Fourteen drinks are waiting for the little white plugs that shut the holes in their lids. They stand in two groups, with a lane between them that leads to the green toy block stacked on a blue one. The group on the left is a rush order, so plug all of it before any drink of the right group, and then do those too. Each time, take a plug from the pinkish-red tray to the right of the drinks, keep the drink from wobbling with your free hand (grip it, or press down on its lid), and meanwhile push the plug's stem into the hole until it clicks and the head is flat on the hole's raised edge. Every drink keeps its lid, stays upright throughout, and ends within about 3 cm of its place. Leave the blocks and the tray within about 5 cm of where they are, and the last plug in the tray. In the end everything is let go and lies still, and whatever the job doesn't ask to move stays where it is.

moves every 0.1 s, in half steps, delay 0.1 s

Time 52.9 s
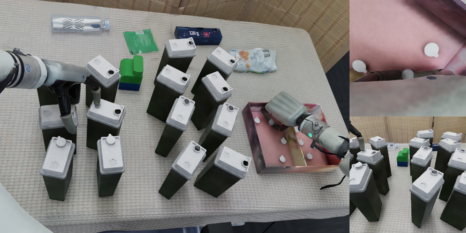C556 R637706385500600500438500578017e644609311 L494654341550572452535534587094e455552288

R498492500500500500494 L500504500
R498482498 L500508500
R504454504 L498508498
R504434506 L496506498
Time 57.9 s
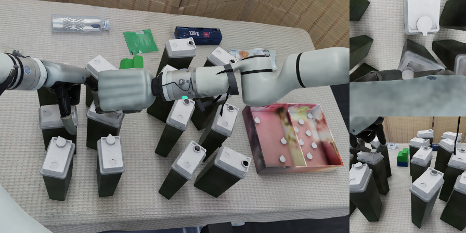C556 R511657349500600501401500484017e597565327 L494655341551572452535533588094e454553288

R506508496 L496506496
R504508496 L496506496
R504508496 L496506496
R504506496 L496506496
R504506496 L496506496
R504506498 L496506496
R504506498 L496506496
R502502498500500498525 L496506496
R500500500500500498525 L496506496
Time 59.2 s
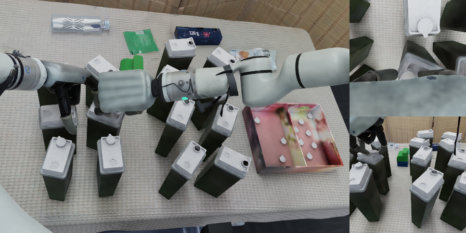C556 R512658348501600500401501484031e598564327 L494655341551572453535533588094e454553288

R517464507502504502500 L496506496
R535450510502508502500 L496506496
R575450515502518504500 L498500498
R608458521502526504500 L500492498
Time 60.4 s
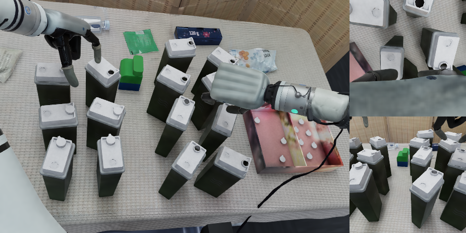C556 R572648355500600503404499530031e637549309 L491641363552572454533533589094e462555297

R638518520504530500500 L495534542496504502500
R638522524504530498500 L495530520
R638530520504530498500 L496518506
R636532523504530498500 L496508500
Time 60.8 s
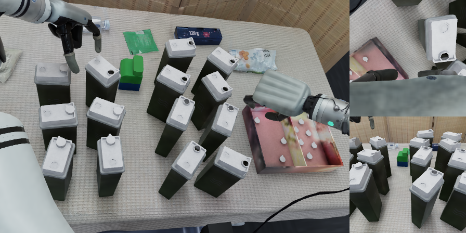C556 R600653359501600505413499549031e645552304 L490646372551572453534534588094e465567305

R632540519502530500500 L498502498
R630542519504528498500 L498502496
R630548517502528498500 L498502496
R628552519502528498500
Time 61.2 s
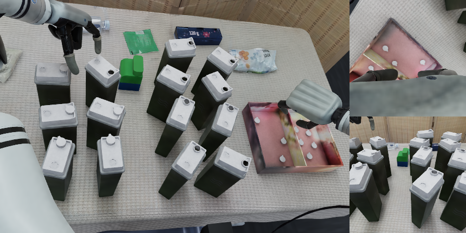C556 R627661362504600505425499566031e652560302 L490647372551572452534534588094e465568305

R626556519502526498500
R624560517502526498500
R620564518502526496500
R616570518502526496500
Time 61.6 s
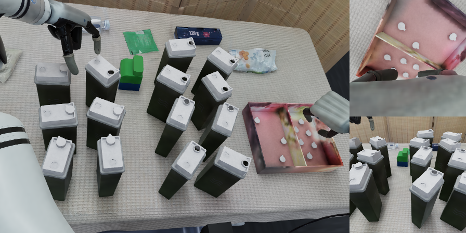C556 R652674365506600504439500580031e657573301 L490647372551572452534534588094e465568305

R597572515502520498500
R579574512502516498500
R545556509502508498500
R518540505
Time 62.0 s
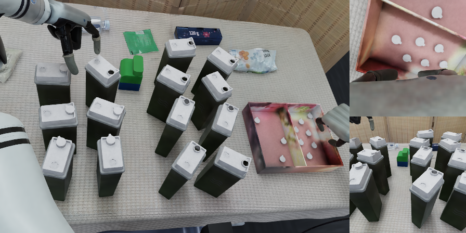C556 R671689368508600504451501587031e659590300 L490647372551572452534534588094e465567305

R504516506
R502502504
R502494504
R500494504
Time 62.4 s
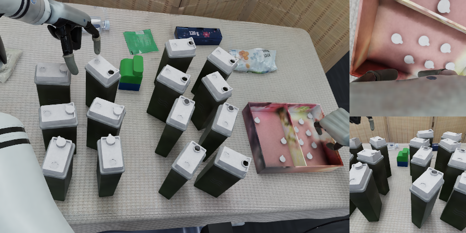C556 R672693368508600503452501588031e659596300 L490647372551572452534534588094e465567305

R500496504
R502494506
R502494504
hold
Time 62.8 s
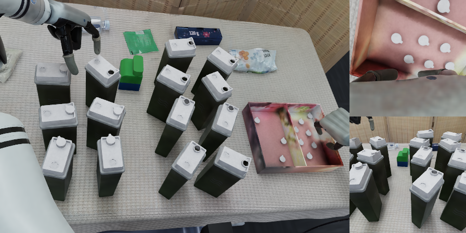C556 R672693368508600504452500588031e658596300 L490647372551572452534534588094e465568305

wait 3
R500510502 L500502500
R500522502 L500506500
R498540498 L500512500
R498550496 L500518500
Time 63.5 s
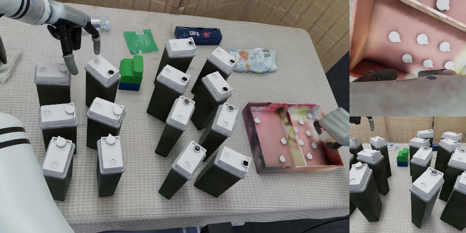C556 R672695369508600505452500588031e658600299 L490648372550572452534534588094e465568305

R496550494 L502518502
R498546494 L502518502
R498534496 L502516504
R498526496 L502514504
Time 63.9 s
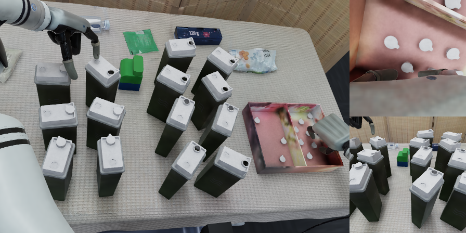C556 R672703369508600505452500588031e655610297 L490651371550572452534535587094e465570306

R498518496 L502512504
R498514496 L500510502
R498508496500500500491 L500506502
R500504496500500500491
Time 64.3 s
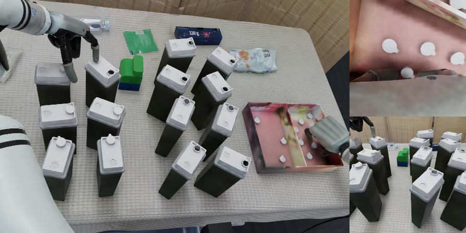C556 R672706369508600505452500588031e653614296 L490654371550572452534535587094e465572306

R500504496498500500482 L502498504
R498502498498500500483
R498502498500500500489
R500502500500500500490
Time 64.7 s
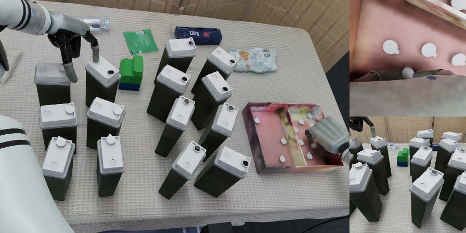C556 R672706368508600504452500588016e653614296 L490654372550572452534534587094e465572306

R500502500500500500495
R500502498500500500495
R500492498500500500495 L500504500
R500482498 L500506500
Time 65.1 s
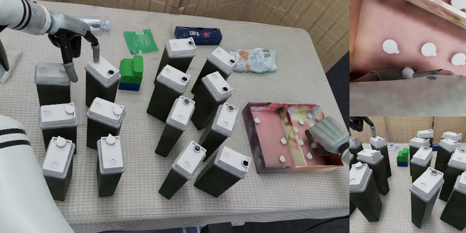C556 R672706368508600504452500588016e654613296 L490654372551572452534534588094e465572306

R500456502 L500508498
R502434506 L498508498
R505426508 L496508496
R505430508 L496508496
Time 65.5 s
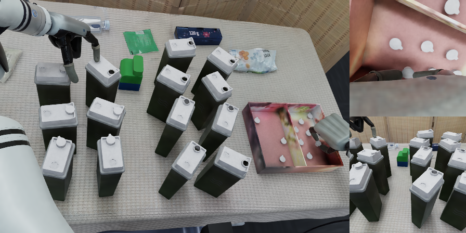C556 R672698367508600504451501587016e657602299 L490655372551572453534534588094e465573306

R502458506 L496506496
R502484506 L496506496
L496506496
L496508496
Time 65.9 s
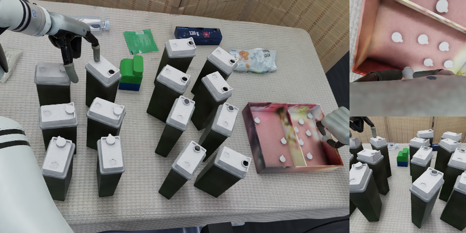C556 R672691368508600504452500588016e659593300 L490655372551572453534533588094e464573306

L496506496
L496506496
L496506496
L496506496
L496506496
R494486500 L496506496
R490472501 L496506496
R460446505500494500490 L496506496
R434428505500490500490 L496506496
R400422509502486502490 L496506496
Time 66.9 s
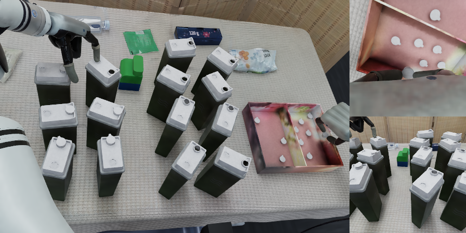C556 R666684368508600504449501586015e658585301 L490655372551572453534533588094e464573306

R386424506502484502490 L496506496
R374430505500482504490 L496506496
R378432507500482502490 L496506496
R374438507500482500490 L496506496
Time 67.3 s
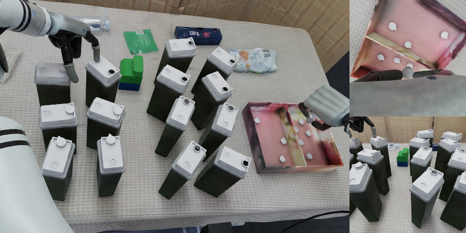C556 R642669369507600506439500579015e654568304 L490655372551572453534533588094e464573306

R372440505502482500490 L496506496
R368446505500480502490 L496506496
R368450505500480502490 L496506496
R366452505500480502490 L496506496
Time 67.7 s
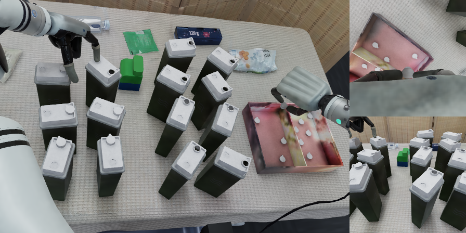C556 R616658371506600508428499569015e648557306 L490655372551572453534533588094e464573306

R364456504498482502490 L496506496
R364462506500480500490 L496506496
R360466504500478502490 L496506496
R358474502498480502490 L496506496
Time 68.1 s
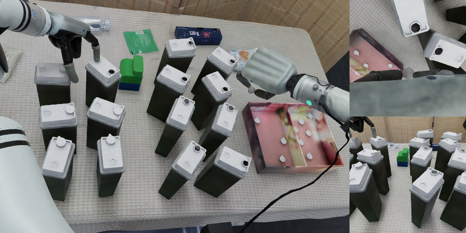C556 R588650372505599509419499559016e638552310 L490655372551572453534533588094e464573306

R358478502498480500490 L496506496
R358484502498478500490 L496506496
R358486504500478500490 L496506496
R356492504500478500490 L496506496
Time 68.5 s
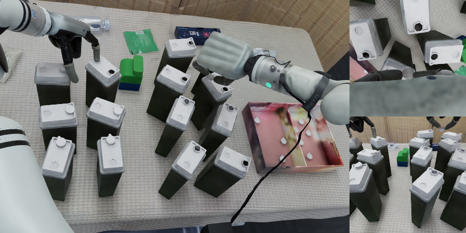C556 R559645373503600509411499546015e625551317 L490655372551572453534533588094e464573306

R356496504500478500490 L496506496
R358502502498478498490 L496506496
R358506502498478498490 L496506496
R362516502500480498490 L496506496
